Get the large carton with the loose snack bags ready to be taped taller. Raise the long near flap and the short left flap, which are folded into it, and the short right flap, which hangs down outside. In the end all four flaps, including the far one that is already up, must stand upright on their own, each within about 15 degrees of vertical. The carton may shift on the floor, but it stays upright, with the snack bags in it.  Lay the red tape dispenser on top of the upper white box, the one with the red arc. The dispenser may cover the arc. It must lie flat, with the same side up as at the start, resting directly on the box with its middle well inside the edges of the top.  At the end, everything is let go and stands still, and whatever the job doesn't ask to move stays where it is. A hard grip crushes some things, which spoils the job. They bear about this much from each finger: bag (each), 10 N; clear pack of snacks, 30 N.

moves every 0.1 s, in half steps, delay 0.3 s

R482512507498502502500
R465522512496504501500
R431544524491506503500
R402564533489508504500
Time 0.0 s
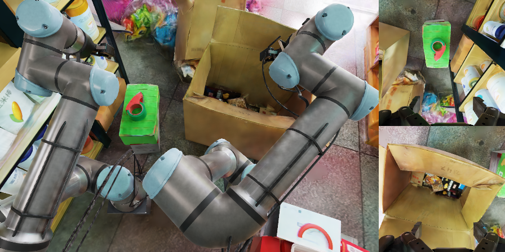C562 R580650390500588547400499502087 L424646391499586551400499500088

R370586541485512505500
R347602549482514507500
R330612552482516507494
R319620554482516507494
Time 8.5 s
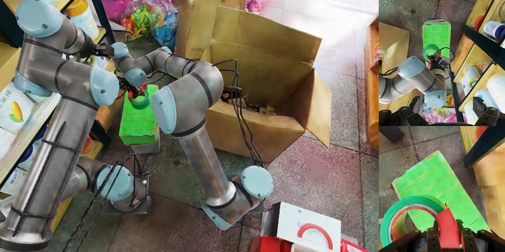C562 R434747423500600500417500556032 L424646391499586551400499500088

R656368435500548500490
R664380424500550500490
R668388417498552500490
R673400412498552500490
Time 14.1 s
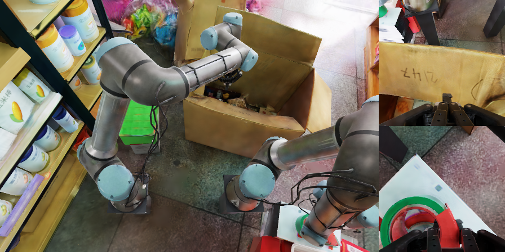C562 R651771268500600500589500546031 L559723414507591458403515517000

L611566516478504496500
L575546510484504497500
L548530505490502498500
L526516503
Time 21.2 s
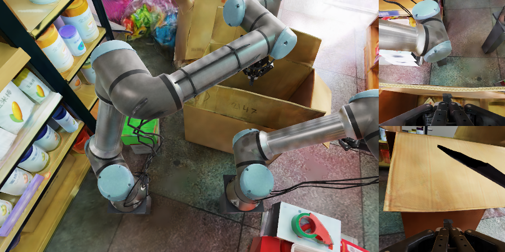C562 R687758372431549554555487582000 L561670386503594466403511523012

R493458503499500496500 L287454508540488505540
R511444496497500493500 L283462507540488503540
R526430492494498489500 L281468507540488503539
R535420488493498484500 L281470507540488501525
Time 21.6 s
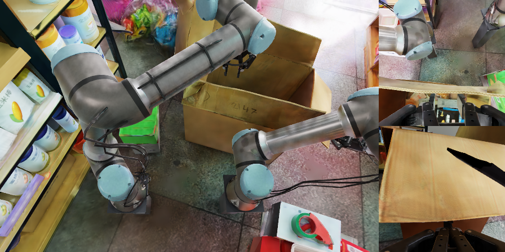C562 R682759374430547554555487582000 L537662387502598480402506521050

R539408487489494482500 L281474507540488501512
R539400487486492477500 L281474507540488501507
R535388488482488474500 L279476507540488501500
R530380489479486472500 L279476507540488501500
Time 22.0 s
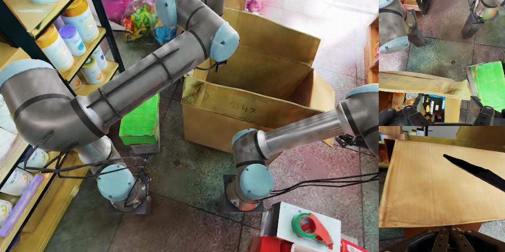C562 R685751373432552552554487583000 L511657388502600497401502517086

R522376492478486474500 L279478507540488501500
R515376495478488474500 L279478507540488501500
R502362500482490476500 L280478505541488499500
R491350504484494479500 L282476505541488499500
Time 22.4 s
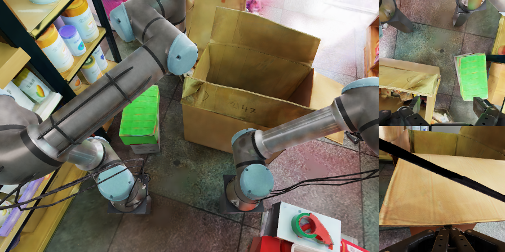C562 R689737371436563545548488587000 L485654389501599514401499512088

R469336513486494479500 L282474505541488499500
R452328520487496479500 L282472505541488499500
R430330528487496479500 L298472504537490499500
R410334534489498480500 L313472502535490498500
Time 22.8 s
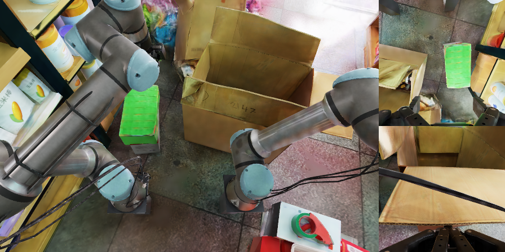C562 R689721371441572537544490589000 L458651390501595531400498507088

R393350539489498480500 L345476500529492499500
R380364543489498480500 L376480500523494498500
R376386544489498480500 L417486499516496499500
R376404546489498480500 L449492501510498500500
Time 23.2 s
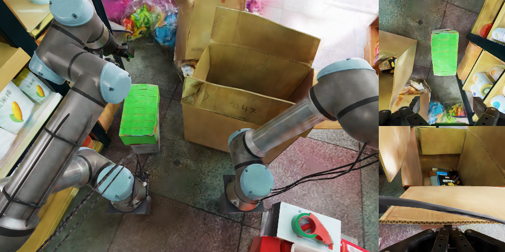C562 R681701375447578532542491590000 L435648391500589545400499502088

R380426545491498482500 L471496501
R384442544491498484500 L486498499
R397458538492498486500 L494500501
R408470534494498489500
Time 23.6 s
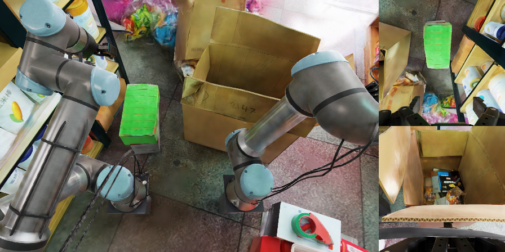C562 R666687380454584528540491591000 L425646391499586551400499500088

R435482523496500491500
R459488515
R476494508
R489496504
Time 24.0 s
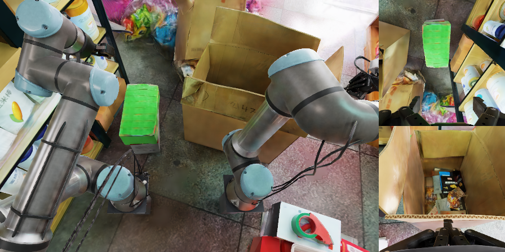C562 R654682385458587525539492592000 L424646391499586552400499500088

R493498503
hold
hold
hold
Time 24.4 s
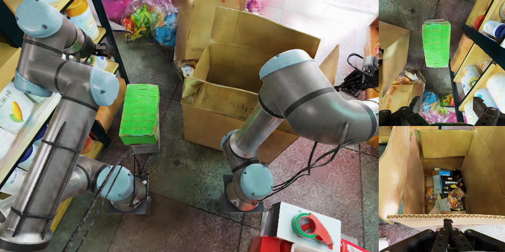C562 R651682385460588525539492592000 L424646391499586552400499500088

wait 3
R513482496
R524464492
R524438492500498502500
R521420494
R497424504497496504500
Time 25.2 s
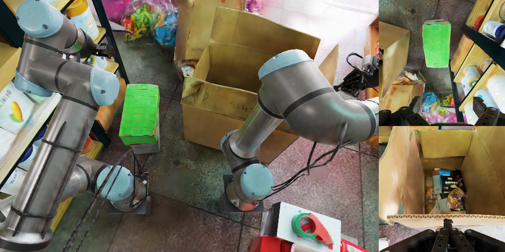C562 R651681386460588525539492592000 L424646391499586551400499500088

R475434512495496505500
R442466528493492507500
R413494543490490510500
R384530556490488512500
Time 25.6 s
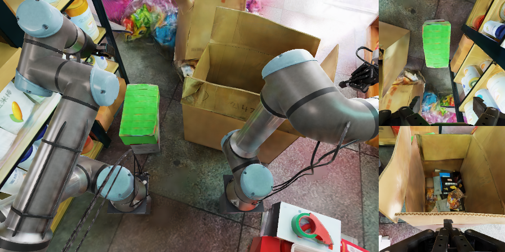C562 R652671386458588524538493592000 L424646391499586551400499500088

R360558566487486514500
R344584573487486516500
R337600578487484516500
R333610579485484516500
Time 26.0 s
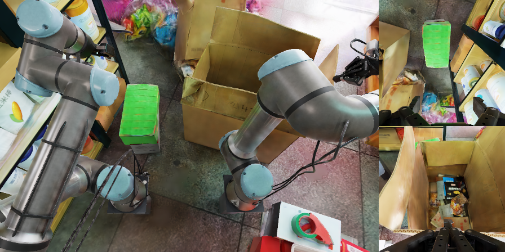C562 R642672391454587519535498594000 L424646391499586551400499500088

R333616579485484516500
R331620579487484518500
R331622579487484518500
R329622579487484518500
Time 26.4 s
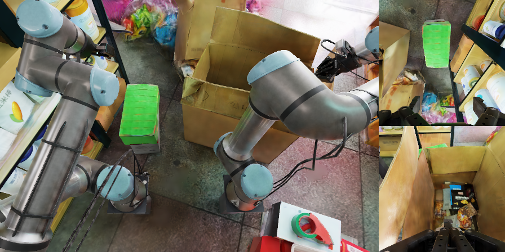C562 R622684400448584511528506596000 L424646391499586552400499500088

R329620579487484518500
R329620577486486520500
R329620577488486520500
R330622575490486523500
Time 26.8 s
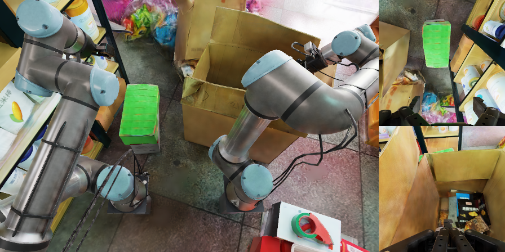C562 R602698410441581502521513597000 L424646391499586552400499500088

R332624575489486525500
R336628572493486529500
R341632569494486531500
R352638563496488536500
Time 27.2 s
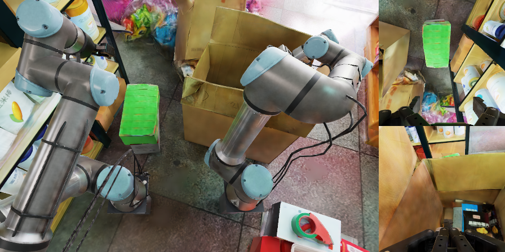C562 R582712420434575495514519597000 L424646391499586552400499500088

R362644556499490538500
R376648546503492541500
R387648538504494543500
R400646526509496542500
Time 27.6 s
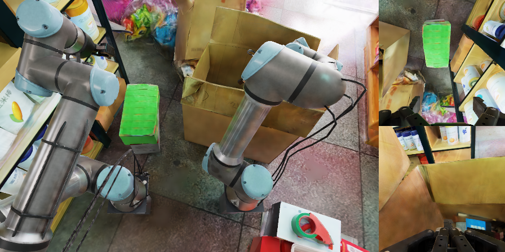C562 R564728428425565489506522597000 L424646391499586552400499500088

R409644518511500543500
R417638507513502539500
R425632499516504537500
R433624490516506533500
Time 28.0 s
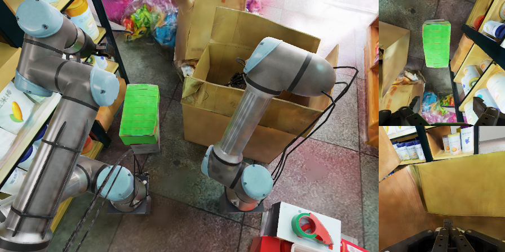C562 R550746433415551489500520598000 L424646391499586552400499500088

R438618483519506532500
R447604478517506528500
R453590477516506523500
R467564482511506516500
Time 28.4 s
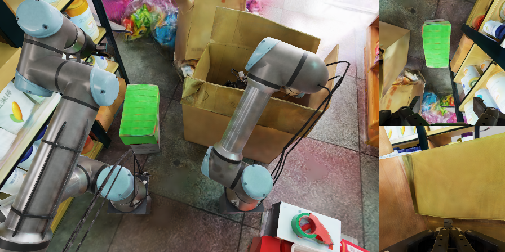C562 R541761432408538493499514599000 L424646391499586552400499500088

R478542488508504510500
R487524492505502505500
R495512495
R498506498
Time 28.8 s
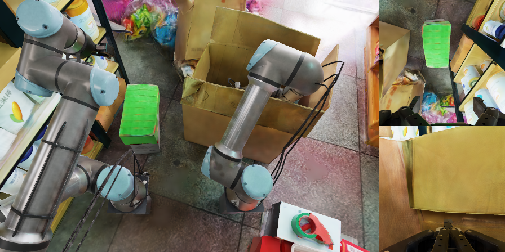C562 R536771430405530498500507600000 L424646391499586552400499500088

R500504498
hold
hold
hold
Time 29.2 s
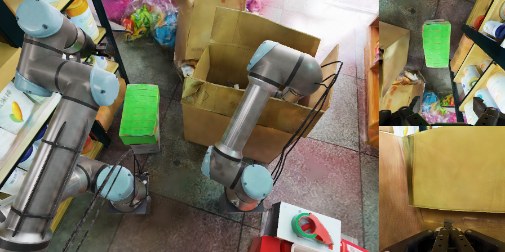C562 R536772430404530498500506600000 L424646391499586552400499500088

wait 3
R479512504499500504500
R458526509501500506500
R432532516503500509500
R413536523503500509500
R408532528503500507500
R408526528
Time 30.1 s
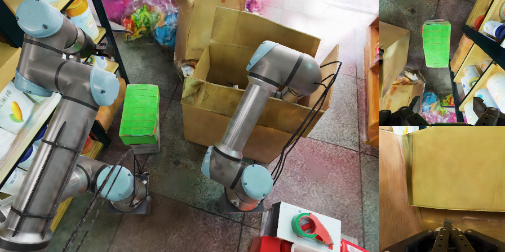C562 R533774430404528498500506600000 L424646391499586552400499500088

R429508522
R448494515
R468484510
R480478507
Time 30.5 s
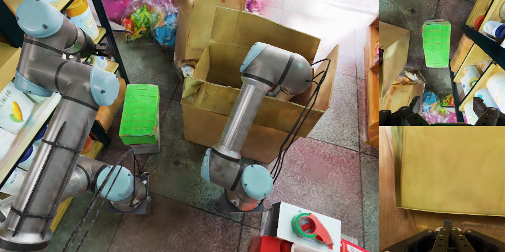C562 R522778433403525499500505600000 L424646391499586552400499500088

R493476503
R504478499
R511480496
R518482493
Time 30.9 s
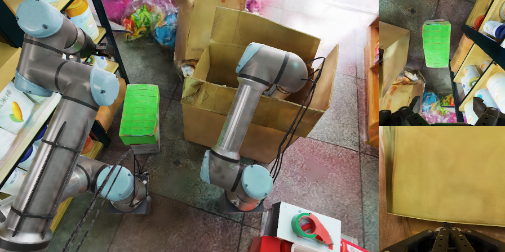C562 R519776434403525499500505600000 L424646391499586552400499500088

R521480494
R523480494
R521480494
R519478495500500498500
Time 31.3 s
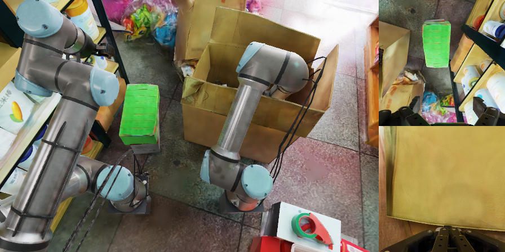C562 R520775433403525499500505600000 L424646391499586552400499500088

R521478494499498494500
R521478494497498491500
R528476491496498489500
R530472491494498487500
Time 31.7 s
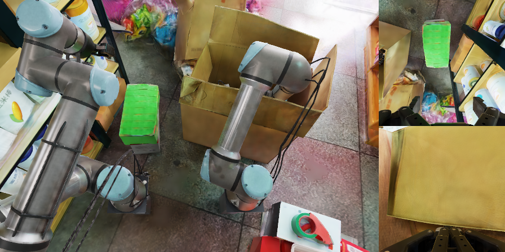C562 R523773432403525499500505600000 L424646391499586552400499500088

R526476492496500489500
R517482495497500491500
R511488498
R504492501
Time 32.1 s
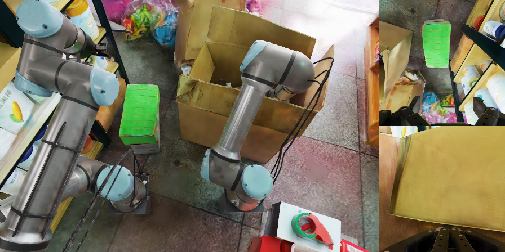C562 R526770431405530497499508600000 L424646391499586552400499500088

R502494502
R500494502
R500496502
hold
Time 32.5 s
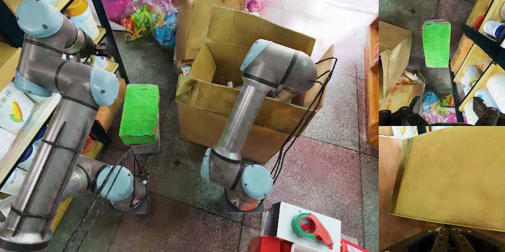C562 R527769431405532497499508600000 L424646391499586552400499500088

hold
hold
hold
hold
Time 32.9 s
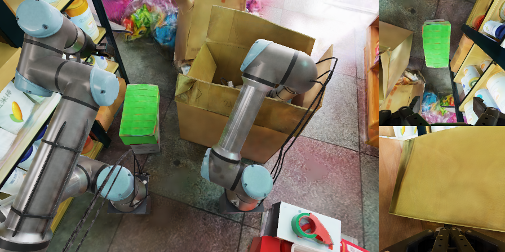C562 R527769431405532497500508600000 L424646391499586552400499500088

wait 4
R498500500500502500500
R498498502500504500500
R507488497499504496500
R515480495497504493500
R528468491494502489500
R537464486495500485500
R544454484491500480500
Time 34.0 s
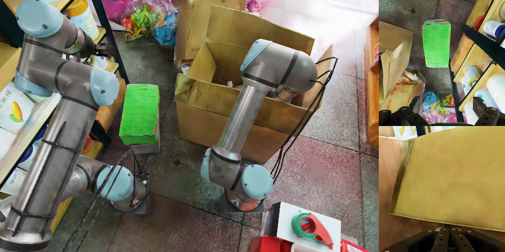C562 R527768431405533498501508600000 L424646391499586552400499500088

R550448481492498478500
R555436477491498474500
R559428476489498472500
R562412475486498467500
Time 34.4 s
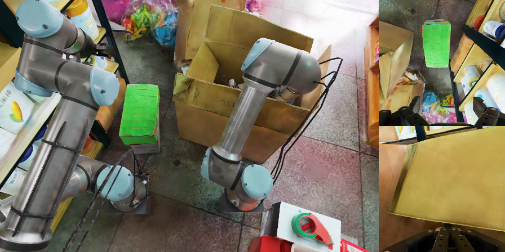C562 R532763429408540497502511599000 L424646391499586552400499500088

R562402475484498465500
R557388476482498462500
R553378475481498460500
R542370479481498458500
